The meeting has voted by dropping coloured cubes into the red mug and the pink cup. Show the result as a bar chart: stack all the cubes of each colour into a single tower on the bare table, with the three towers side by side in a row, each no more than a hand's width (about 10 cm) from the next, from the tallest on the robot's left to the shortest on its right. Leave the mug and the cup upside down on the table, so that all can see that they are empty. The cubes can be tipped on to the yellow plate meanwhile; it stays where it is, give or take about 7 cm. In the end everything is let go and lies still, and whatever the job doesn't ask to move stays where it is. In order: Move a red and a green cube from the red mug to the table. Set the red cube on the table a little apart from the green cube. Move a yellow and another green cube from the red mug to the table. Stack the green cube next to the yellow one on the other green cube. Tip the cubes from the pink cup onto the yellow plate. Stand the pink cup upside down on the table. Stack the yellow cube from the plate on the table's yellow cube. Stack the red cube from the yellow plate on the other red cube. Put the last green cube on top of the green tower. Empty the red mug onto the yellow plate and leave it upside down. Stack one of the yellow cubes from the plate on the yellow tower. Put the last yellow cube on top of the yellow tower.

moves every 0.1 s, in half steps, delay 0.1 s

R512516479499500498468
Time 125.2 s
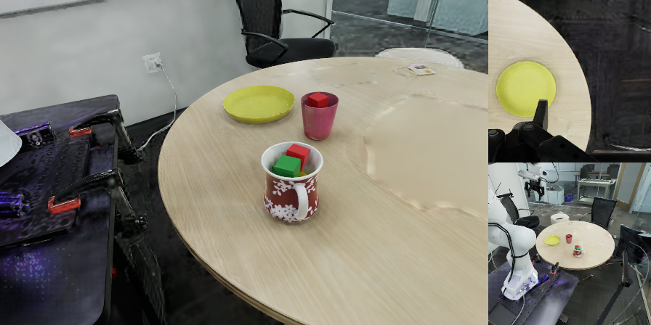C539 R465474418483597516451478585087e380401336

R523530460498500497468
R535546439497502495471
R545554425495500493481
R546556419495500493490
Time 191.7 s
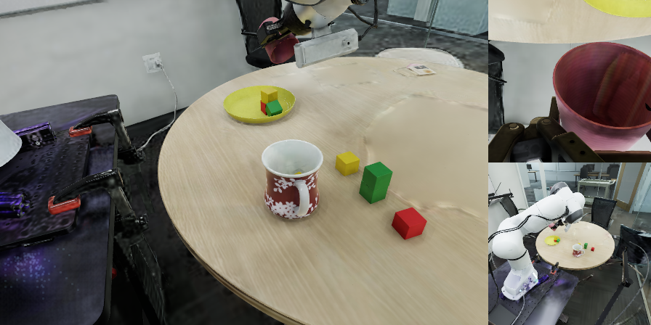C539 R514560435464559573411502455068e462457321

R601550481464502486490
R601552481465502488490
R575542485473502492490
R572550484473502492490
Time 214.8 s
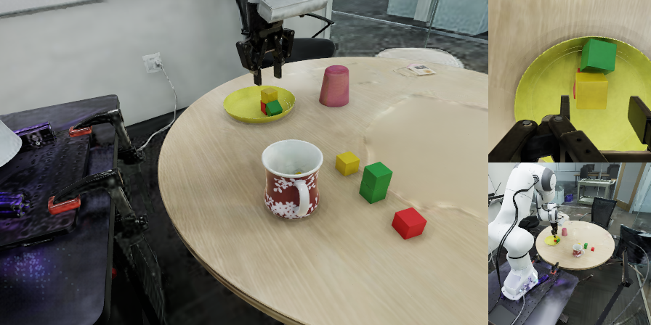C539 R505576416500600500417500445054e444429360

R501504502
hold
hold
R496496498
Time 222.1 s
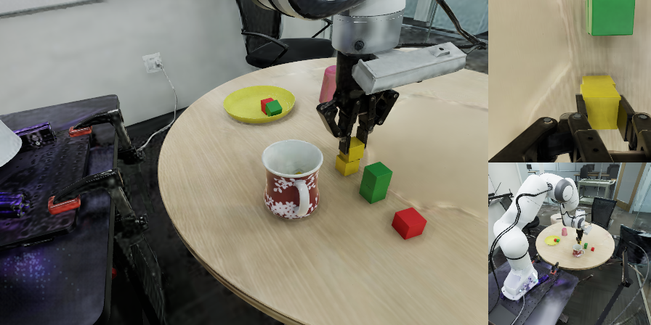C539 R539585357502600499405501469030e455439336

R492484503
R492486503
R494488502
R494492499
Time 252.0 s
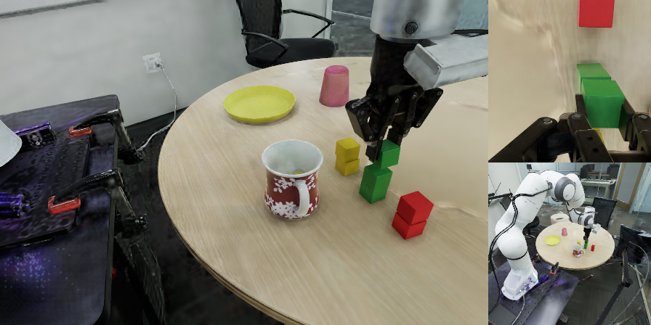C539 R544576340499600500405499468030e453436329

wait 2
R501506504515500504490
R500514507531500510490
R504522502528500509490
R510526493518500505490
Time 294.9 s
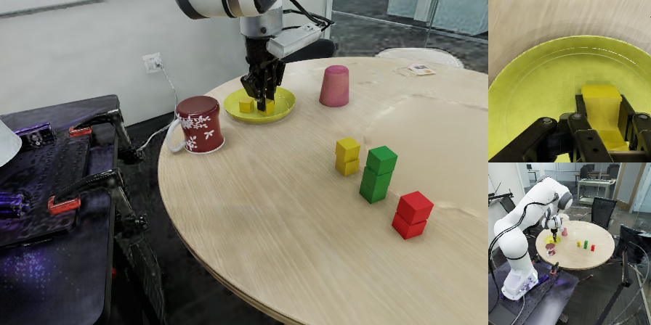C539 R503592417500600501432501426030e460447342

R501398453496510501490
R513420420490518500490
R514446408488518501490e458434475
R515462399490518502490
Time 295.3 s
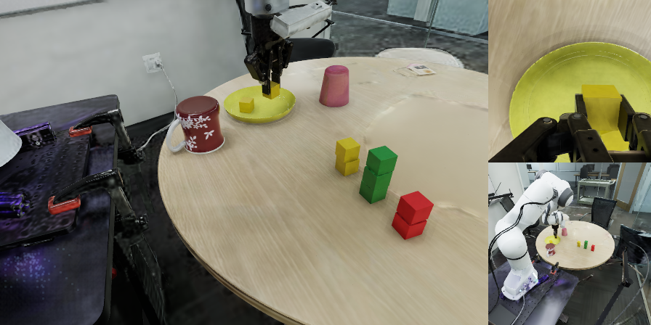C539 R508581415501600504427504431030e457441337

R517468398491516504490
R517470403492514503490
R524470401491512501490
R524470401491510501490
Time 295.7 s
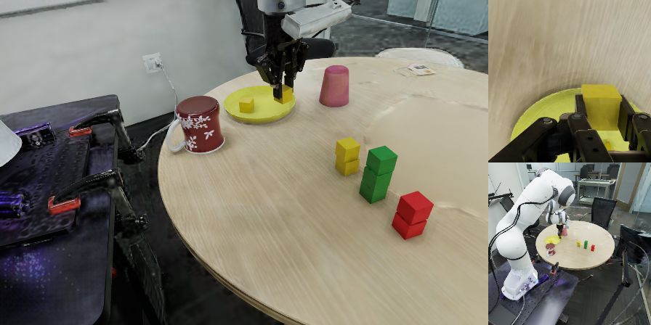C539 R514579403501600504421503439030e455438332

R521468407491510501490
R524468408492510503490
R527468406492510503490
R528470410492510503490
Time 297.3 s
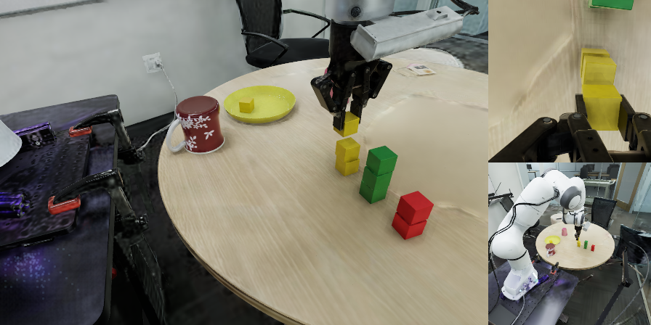C539 R537575361503600502408503461030e452438318

R501496480496510505490
R499494481496510505490
R499494481496510505490
R497492485496510505490
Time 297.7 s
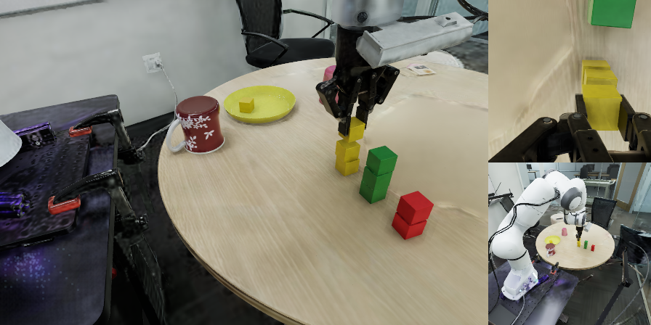C539 R538576358503600502407503464030e452439317

R495490489496508505490
R491488494496506505490
R491488497496506505490
R491488497496504505490
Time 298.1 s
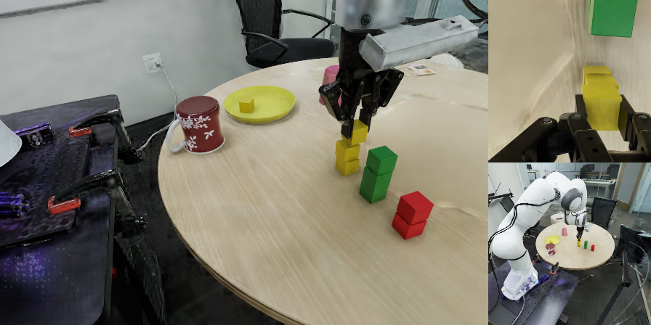C539 R539577357503600502406503466030e452440317

R491488497496504505490
R491488497496504505490
R493488500
R494488502
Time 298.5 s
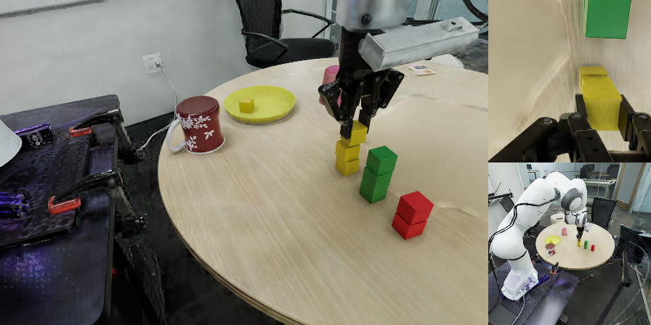C539 R538576357500600501405501468030e452439317

R496488501
R496492498
R496496498
R496500498
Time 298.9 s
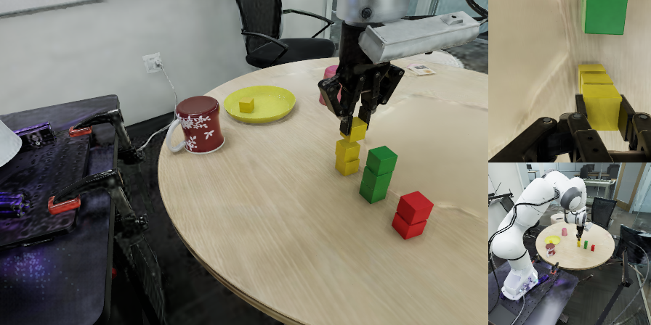C539 R538575357500600500405500468030e452439318

R494502499
R494502499
R494502499
hold
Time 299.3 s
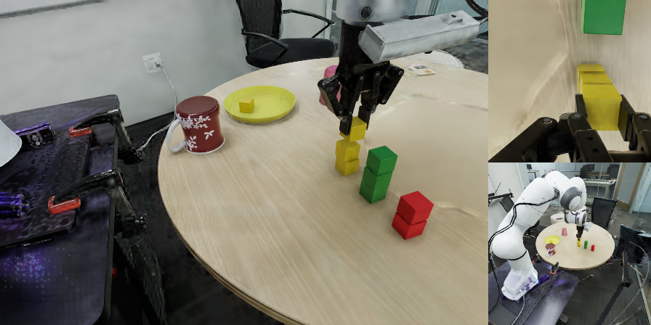C539 R538575357500600500405500468030e452438318

hold
hold
hold
hold
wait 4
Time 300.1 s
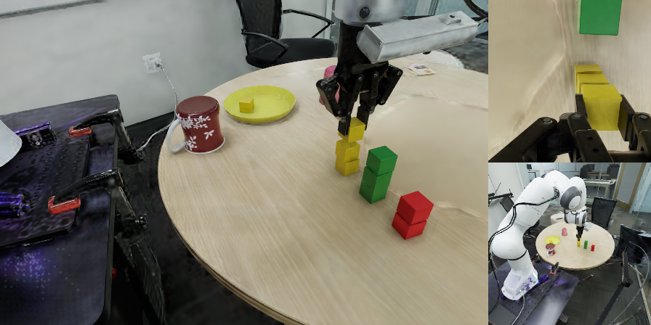C539 R537575357500600500405500468030e452438318

hold
R507514503
R511526502
R511526502
R512524506
R513520508
R514516510
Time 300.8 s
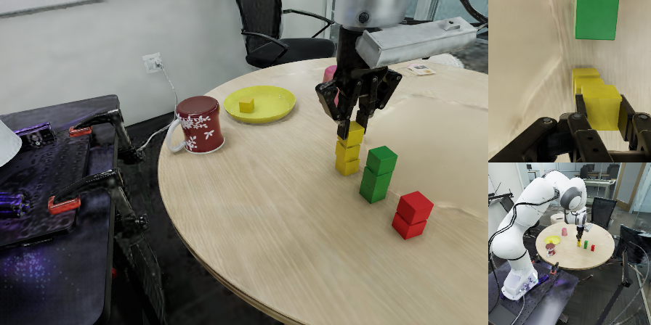C539 R537577356499600500405499468030e452439318

R515514507502498499528
R515510504500498500528
R512506499499498498528
R508504497499498498521
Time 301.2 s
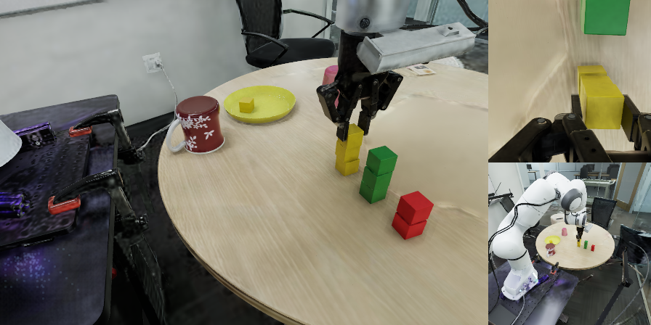C539 R539578358500600501405500468045e453441318

R502500496497498500512
hold
R498498497
R496498498
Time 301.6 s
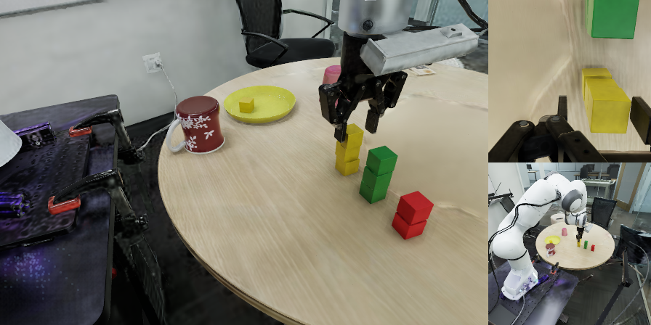C539 R539579357500600500405500468057e454441318

R496498498
R496498498
R496498498
R496498498
R496498498
R496498498
R488480496
R481464497
R478432496
R479406498
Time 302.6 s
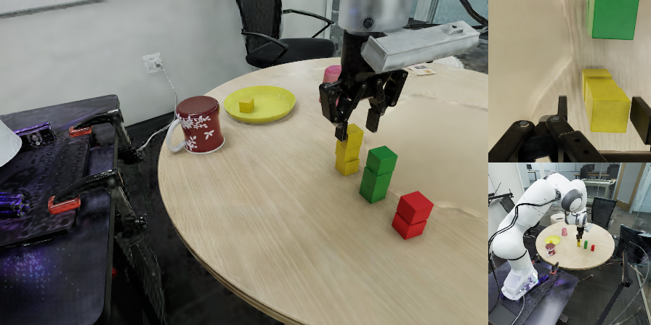C539 R540577357501600500406501467057e453440318

R471420508502510503500
R464446518502520503500
R444480542503526505495
R430500564503528505495
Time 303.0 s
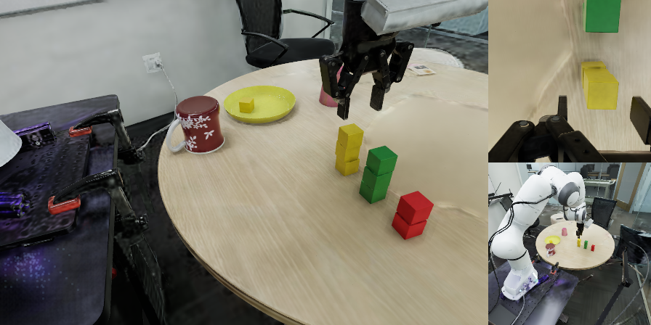C539 R539568358502600498404501471057e449434319

R431506572505528504500
R433506578506526501500
R437504578504524499500
R441504570504522499500
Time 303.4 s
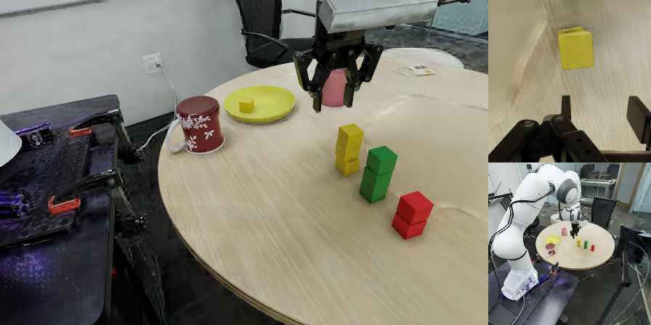C539 R530570368499600498401499483052e449432323

R440504568503520498500
R441504570503520498500e485474549
R444504566503520498500
R442506567503520498500
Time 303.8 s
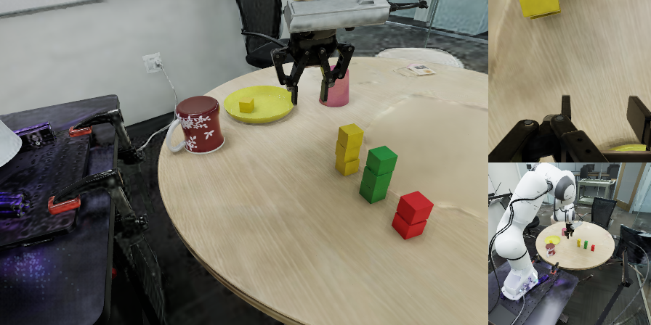C539 R522572380499600499400499492052e449431329

R440504571503520498500
R444504566503520498500
R443506569503520498500
R444508570503520498500
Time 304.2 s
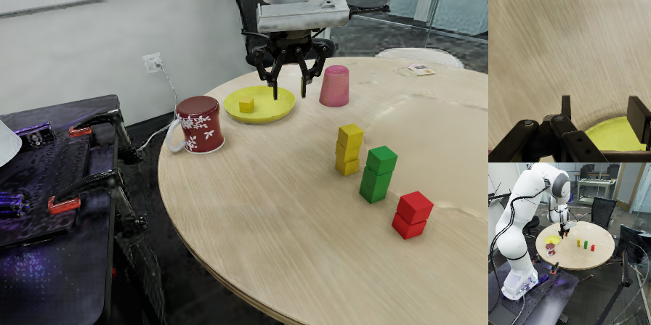C539 R513574391499600498400499501052e448430336

R448508565503518498500
R448510568503518498500
R448512568503518498500
R451512566503518498500
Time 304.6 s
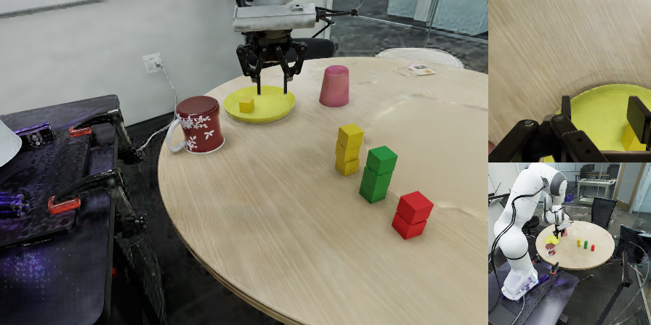C539 R505576402499600499400499509052e448430343

R451516566503520498500
R456518562503520498500
R461520556503518498500
R468522549503516498500
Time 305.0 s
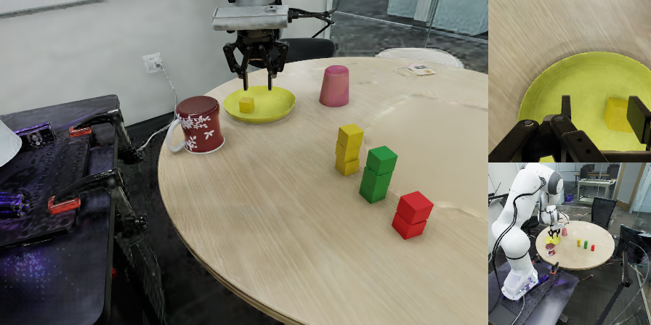C539 R498578412499600498402500518052e448430349

R480518534504512499500
R485520527504514499500
R489520522506514498500
R492520523506514498500
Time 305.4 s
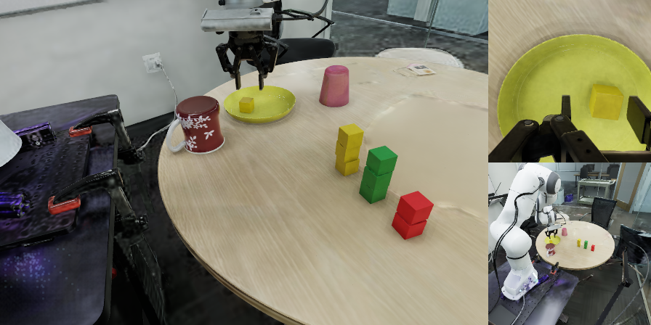C539 R494580417499600498403500525052e447430354

R492520523504512499500
R490518521504512499500
R492516523504512499500
R494516523504512499500
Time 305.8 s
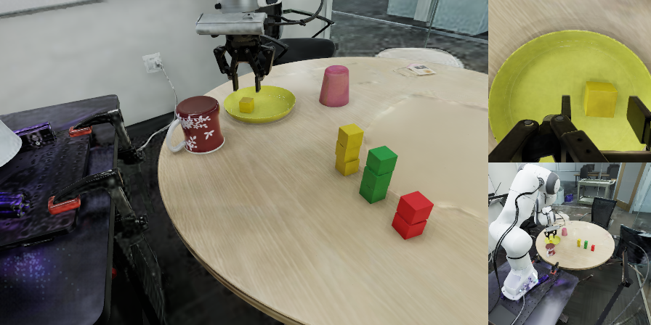C539 R492582419500600498405500530052e448431356

R495516521504510499500
R498514518504508499500
R500512514504504499500
R504510512504502499500
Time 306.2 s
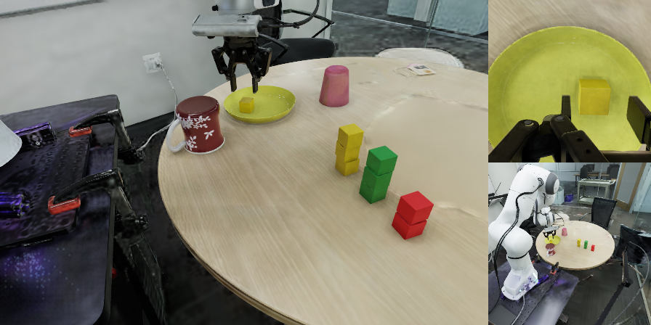C539 R490583420500600498406500534052e448432358

R505508511
R504508509
R504508509
R503508508
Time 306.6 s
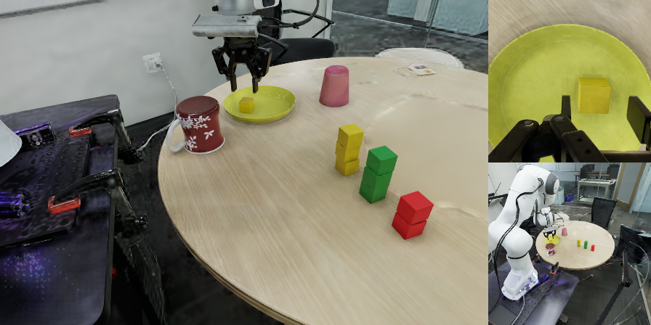C539 R491583421500600498406500534052e448432358

R502506506
R502504503
hold
hold
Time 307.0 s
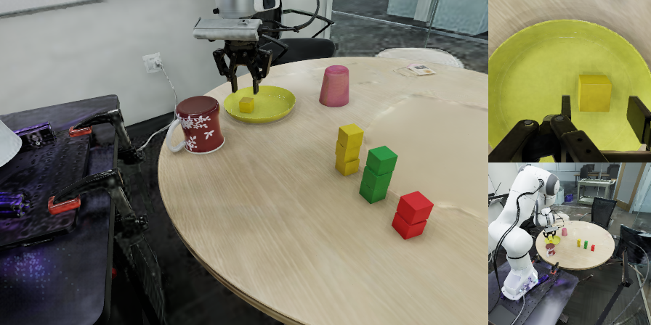C539 R491584422500600500406500535052e449433358

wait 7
R500510500
R503522500
R504536502
R505550507
R500550507
